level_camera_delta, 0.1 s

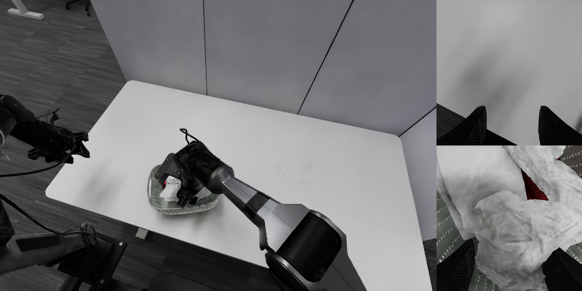R -74 606 234, -9 99 7, 40 -3 92, 52. L -399 533 307, 11 99 13, 94 -14 32, 41. Camera 703, 0 84 54, 100 0 0

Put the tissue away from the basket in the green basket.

R502498502500499500490 L500500500500500500499
